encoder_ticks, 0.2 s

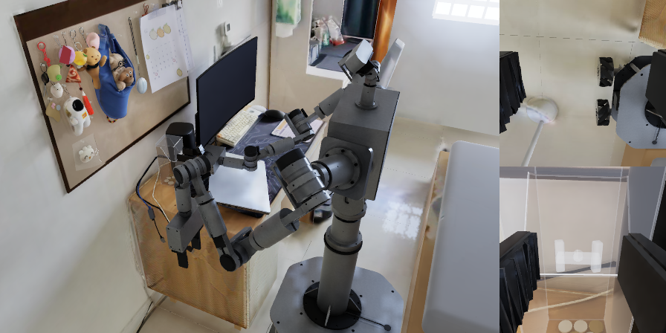R joints 149 -104 -123 -42 -63 48 96, 641 -42 148, 100 9 0, 9 -100 0, 45. L joints 48 90 -101 -111 -17 148 -26, 343 445 149, 0 1 -100, 1 -100 -1, 72. Camera -168 1226 1098, 31 -77 -56, -93 -37 0
3739,861,650,1566,1336,2592,3135,45,2592,3073,896,790,1857,3735,1749,72

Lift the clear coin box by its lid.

3748,862,649,1580,1336,2587,3143,44,2592,3073,896,790,1857,3735,1749,72
